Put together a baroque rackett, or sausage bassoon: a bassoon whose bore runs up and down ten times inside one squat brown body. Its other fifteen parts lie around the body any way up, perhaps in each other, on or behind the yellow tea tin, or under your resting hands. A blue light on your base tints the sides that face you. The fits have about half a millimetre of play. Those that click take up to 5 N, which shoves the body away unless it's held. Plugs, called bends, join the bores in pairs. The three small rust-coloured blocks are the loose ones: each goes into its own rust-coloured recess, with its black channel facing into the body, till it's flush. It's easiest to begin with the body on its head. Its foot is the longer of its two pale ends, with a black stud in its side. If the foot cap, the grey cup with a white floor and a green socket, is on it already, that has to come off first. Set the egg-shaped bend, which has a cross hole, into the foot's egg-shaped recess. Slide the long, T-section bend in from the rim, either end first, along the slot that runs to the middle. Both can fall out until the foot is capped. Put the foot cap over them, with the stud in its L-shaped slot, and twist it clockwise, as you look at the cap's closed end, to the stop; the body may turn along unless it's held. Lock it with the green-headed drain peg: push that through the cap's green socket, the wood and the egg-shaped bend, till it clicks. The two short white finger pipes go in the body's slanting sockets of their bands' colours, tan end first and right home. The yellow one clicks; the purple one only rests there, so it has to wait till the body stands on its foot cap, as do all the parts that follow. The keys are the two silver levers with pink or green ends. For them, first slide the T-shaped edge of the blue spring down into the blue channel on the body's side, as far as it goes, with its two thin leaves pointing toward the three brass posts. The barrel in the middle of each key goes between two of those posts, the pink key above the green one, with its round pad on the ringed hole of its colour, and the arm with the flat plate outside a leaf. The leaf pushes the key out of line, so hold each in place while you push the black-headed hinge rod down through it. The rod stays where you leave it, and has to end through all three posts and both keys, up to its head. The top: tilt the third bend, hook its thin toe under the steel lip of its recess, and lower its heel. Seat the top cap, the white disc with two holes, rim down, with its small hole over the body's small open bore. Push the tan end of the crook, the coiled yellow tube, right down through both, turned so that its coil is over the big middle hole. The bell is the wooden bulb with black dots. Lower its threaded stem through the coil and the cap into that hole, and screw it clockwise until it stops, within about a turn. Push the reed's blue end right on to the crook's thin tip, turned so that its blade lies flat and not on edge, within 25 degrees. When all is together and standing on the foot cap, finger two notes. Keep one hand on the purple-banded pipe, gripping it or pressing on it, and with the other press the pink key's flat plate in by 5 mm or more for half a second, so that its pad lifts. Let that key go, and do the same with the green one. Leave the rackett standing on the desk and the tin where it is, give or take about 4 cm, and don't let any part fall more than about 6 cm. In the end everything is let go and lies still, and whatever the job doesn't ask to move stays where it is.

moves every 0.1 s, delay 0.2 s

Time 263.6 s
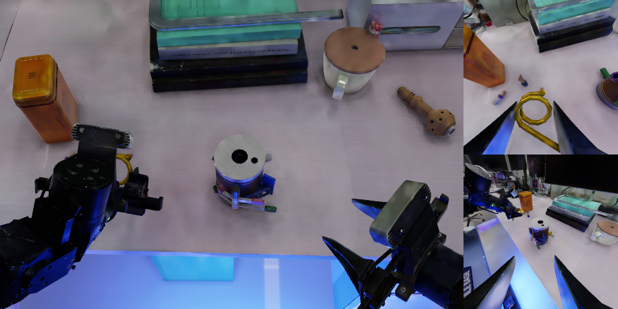C562 R529629300430538560565501576060 L457651327506562578597514482050

L531461491478541516500
L535469489479540513500
L538475489480538511500
L545488491483533510500
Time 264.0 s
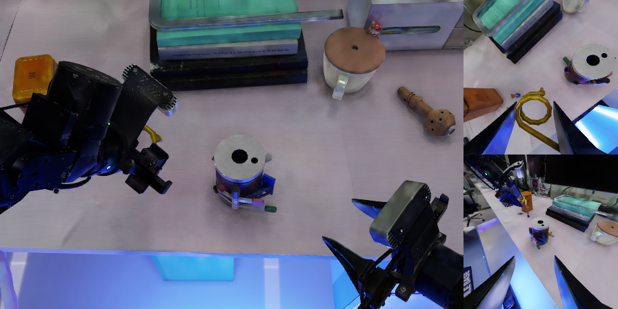C562 R529629300430538560565501576060 L469633329524581554574521436050

L549495493486528509500
L549502493487525509500
L546503495487524509500
L534510494491516507500
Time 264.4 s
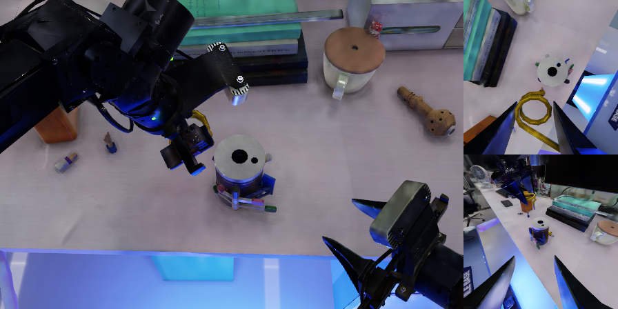C562 R529629300430538560565501576060 L488627329529592526541512410050

L523516493494508504500
L511514495497503501500
L504511498
L501506499
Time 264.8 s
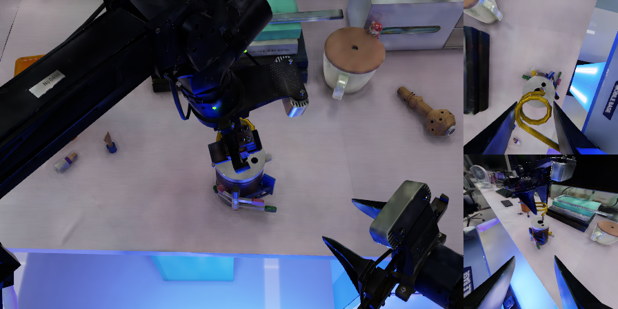C562 R529629300430538560565501576060 L501632329526596512523506403050

hold
L500497499
L499497498
L499497498
